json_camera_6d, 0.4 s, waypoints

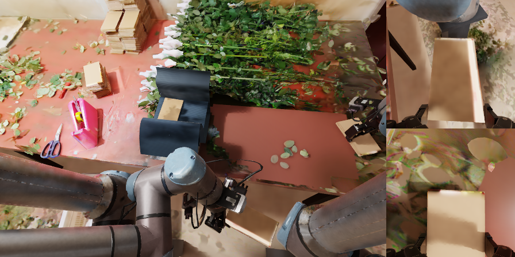R 604 29 766, 11 48 87, -97 24 -1, 78. L 117 254 637, 45 59 67, -47 80 -38, 77. Camera 781, -11 -48 -87
{"right": {"position": [0.604, 0.029, 0.766], "rotation": [0.211, 0.846, -0.489, -0.971, 0.237, -0.008], "gripper": 0.078}, "left": {"position": [0.117, 0.254, 0.637], "rotation": [0.756, 0.149, -0.637, -0.473, 0.797, -0.375], "gripper": 0.077}}

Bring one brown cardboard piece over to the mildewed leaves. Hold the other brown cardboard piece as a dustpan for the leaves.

{"right": {"position": [0.605, 0.029, 0.766], "rotation": [0.211, 0.847, -0.488, -0.971, 0.238, -0.006], "gripper": 0.038}, "left": {"position": [0.217, 0.280, 0.715], "rotation": [0.840, -0.109, -0.532, -0.170, 0.878, -0.448], "gripper": 0.037}}
